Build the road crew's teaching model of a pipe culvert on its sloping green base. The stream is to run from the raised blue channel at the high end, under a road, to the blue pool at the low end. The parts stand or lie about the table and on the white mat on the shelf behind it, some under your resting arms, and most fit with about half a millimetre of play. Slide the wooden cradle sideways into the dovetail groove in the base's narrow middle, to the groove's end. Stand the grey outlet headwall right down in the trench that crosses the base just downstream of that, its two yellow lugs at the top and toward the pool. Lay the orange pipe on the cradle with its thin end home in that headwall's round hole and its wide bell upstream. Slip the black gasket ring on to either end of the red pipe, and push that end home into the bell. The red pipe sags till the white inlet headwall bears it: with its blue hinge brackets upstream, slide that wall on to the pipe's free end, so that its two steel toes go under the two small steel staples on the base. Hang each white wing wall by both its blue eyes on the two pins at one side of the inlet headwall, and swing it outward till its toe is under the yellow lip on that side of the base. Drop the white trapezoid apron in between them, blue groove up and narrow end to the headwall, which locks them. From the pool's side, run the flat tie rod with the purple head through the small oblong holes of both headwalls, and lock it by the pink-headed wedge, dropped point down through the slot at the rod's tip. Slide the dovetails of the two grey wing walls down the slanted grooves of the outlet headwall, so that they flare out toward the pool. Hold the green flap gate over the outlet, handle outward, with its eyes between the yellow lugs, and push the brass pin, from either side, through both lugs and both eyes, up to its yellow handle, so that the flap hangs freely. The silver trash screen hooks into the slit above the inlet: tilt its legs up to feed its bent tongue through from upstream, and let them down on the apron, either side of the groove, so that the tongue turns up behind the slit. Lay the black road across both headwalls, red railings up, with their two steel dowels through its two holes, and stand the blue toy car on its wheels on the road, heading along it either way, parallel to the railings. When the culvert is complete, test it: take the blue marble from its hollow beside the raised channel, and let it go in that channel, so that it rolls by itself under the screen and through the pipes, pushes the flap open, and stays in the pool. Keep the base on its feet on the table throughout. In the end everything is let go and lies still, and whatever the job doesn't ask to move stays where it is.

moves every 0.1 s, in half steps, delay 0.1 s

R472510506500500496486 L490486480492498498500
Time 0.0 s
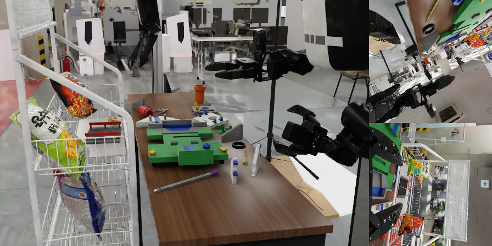C516 R515553575404506471471492595092e654525622 L570586541461501592539410518092e663540489

R444520514502498490486 L480472460484496496500
R430518518502498490488e432534552 L472460446480496498500
R454504512502498496494e444516562 L482474466488496500500e508494454
R456510508502498496500 L478478466486496500500e504496448
R446524512502498490500 L478482460480498494500
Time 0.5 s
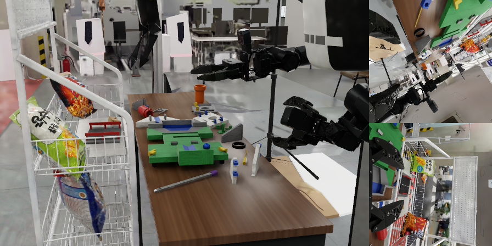C516 R503558578405513470469494595078e643531630 L565580532459515590534411530092e664540484

R432524516502498490500e428526532 L464470452476496498500
R454510512e448512534 L472478468484496500500
R456516512504498494500 L474482468486496500500e488502470
R446528512502498490500 L470482462482496496500e478506464
R432526518502498490500 L464478448476496496500
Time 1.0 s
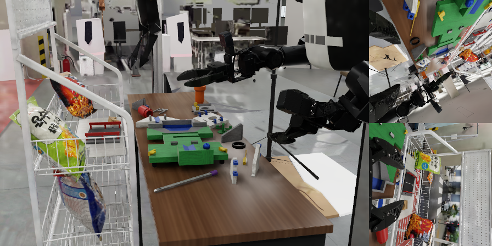C516 R490564581407522469467495594078e630536634 L559576523457531585529416546092e660541478

R456516514502500494500 L474482468484496500500
R456518514502500494500 L470482468486496500500
R446530514502498490500 L472488464482496496500e460512480
R432532518502498490500 L458478452476494498500e456504444
R456518514 L476488466484496498500
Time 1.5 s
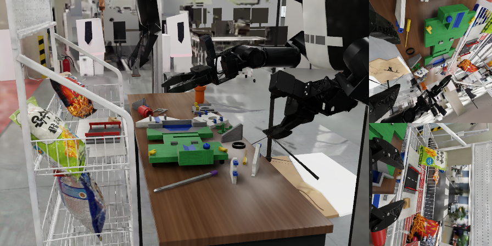C516 R478570584410529468465496594078e618540634 L553573515456545578525422558092e653543473

R458522512502500494500 L474492460484496498500
R448532512502500490500 L470492458480496494500
R434534518502500490500 L464488448478496494500e457482420
R458522510502498494500 L476492466488498498500e478482442
R460526512502498494500 L478498470486498496500
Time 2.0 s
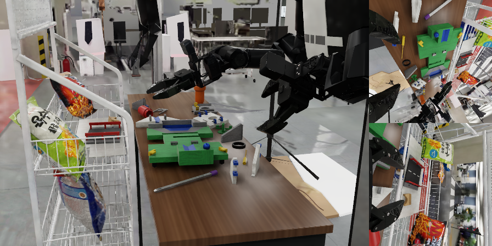C516 R465576587412535468465497594078e604542633 L546570505455558568519432571092e644541458

R450536510502498490500 L474502464480496492500
R438540518502500490500 L462492454480496494500e467458416
R460522510 L476496470488498496500e489454420
R462528510502500494500 L484506470484500494500
R452538510502498490500 L478506464480498492500
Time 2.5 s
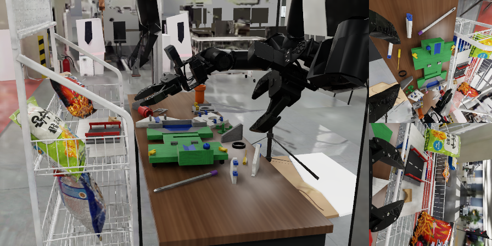C516 R454585589415542468464498593078e591542631 L540570496457571557513443581092e637533442

R444540516502498490500 L466500454478496494500e462448434
R462528514502500494500 L478500472486498496500e476452446
R470524510502500496500 L494504488494502498500
R470524506502500496500
R470520506500500496500
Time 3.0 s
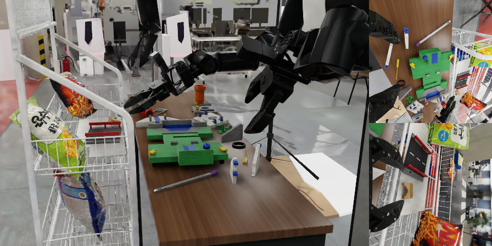C516 R444592592418547468463499593078e581540628 L535570490458577549510451586092e633526433

R478518504500498496500 Le504484486
R482514506 Le504480482
R486512504500500496500
R488510502
R488510500
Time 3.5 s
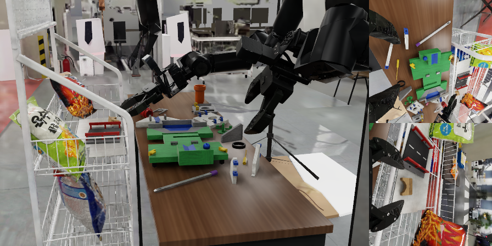C516 R439595594419549468463500593078e574539626 L535571489459577549510451587092e633524431

R488510500500500498500
R488510502
R492504500
R498504498 Le502490492
Le502490492
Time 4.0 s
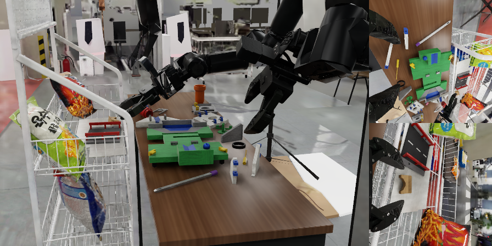C516 R437597594420550468463500593078e571538624 L535570489458577549510451586092e633524431

hold
hold
hold
R496506498
R494512498
R494516498
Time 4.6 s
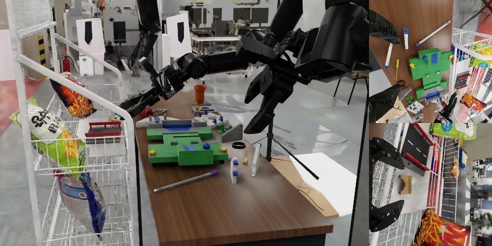C516 R436598594420550468463500593078e570538624 L535570489458577549510451587092e633523430

R494516498
R494514498
R494512498
R496508498
R498504498500500498460
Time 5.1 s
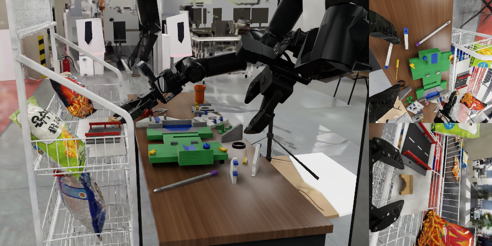C516 R435601593420550468463500593078e568537622 L535570489458577549510451587092e633523430

R500502500500500498460
R500500500500500500467
R500500500500500500486
R500502500500500500488
R500502500500500500488
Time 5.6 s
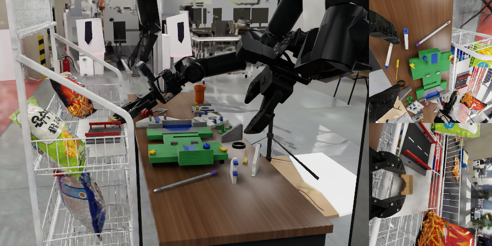C516 R435601593420551468463500593051e567537621 L535570489458577549510451587092e633523430

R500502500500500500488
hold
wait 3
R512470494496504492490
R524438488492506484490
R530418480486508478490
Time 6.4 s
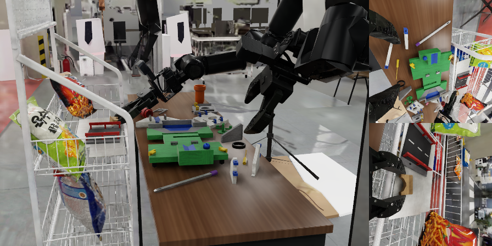C516 R437600592423555468464504593051e568537622 L535570489458577549510451587092e633523430

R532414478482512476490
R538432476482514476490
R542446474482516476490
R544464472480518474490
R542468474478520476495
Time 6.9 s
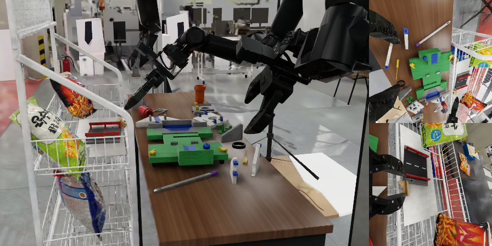C516 R449586586434568468480525595042e570539620 L535570489458577549510451587092e633523430

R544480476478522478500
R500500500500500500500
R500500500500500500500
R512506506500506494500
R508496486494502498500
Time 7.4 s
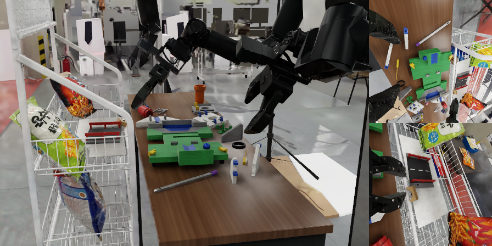C516 R455585582440573467491534593039e569540613 L535570489458577549510451587092e633523430

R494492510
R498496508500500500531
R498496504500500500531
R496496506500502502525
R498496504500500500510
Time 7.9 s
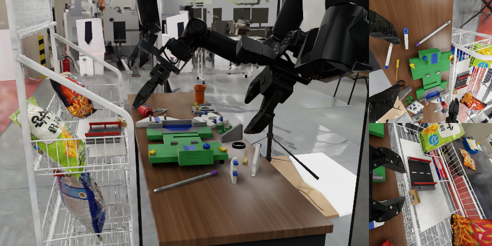C516 R455585581440572467492536593064e570541611 L535570489458577549510451587092e633523430

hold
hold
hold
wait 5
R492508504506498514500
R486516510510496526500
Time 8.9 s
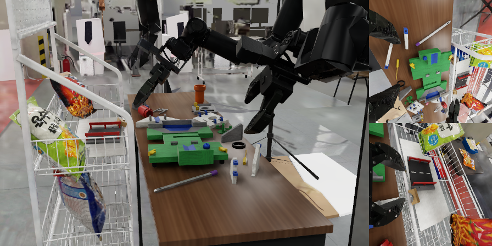C516 R453584583436570467490535593070e572541613 L535570489458577549510451587092e633523430

R494528510512494528500
R492526508512494528500
R490524508512494528500e542504538
R492528508512494526500e536502534
R496530508512494524500
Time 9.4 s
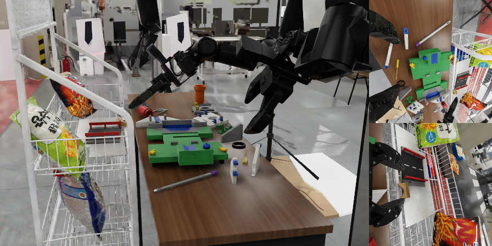C516 R449587586422555471480522595070e581543620 L535570489458577549510451587092e633523430

R498528502510494520500
R498522504508496516500
R500514502504498508500
R500514502504498508500
R494510502504498514500
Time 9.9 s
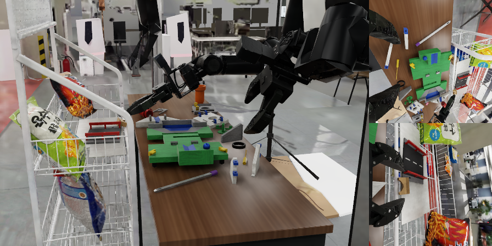C516 R447591588415545472474512596070e585544622 L535570489458577549510451587092e633523430

R496518504506498514500
R498520500506496512500e498498504
R500514498502498506500e496496508
R502508498
hold
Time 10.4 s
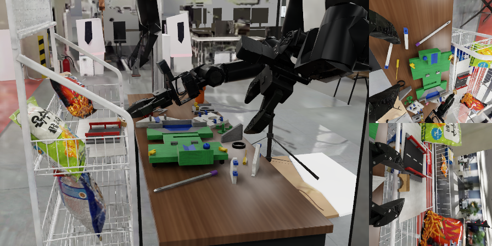C516 R446594589412537472472506596070e585544623 L535570489458577549510451587092e633523430

hold
hold
R496506494
R492514492
R496514492
R498514492
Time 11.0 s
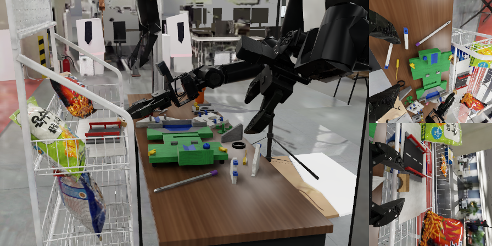C516 R445595588411537472472506596070e584544622 L535570489458577549510451587092e633523430

R494514492
R494516490
R498510492500498498500e490496504
R498510492e490496506
R494510496
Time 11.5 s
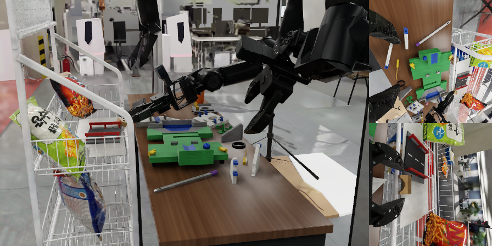C516 R444598587412538471472507596070e582543620 L535570489458577549510451587092e633523430

R496514492
R498510494500500498468
R500504494500500498468
R500500496500500500475
R500498496500500500488
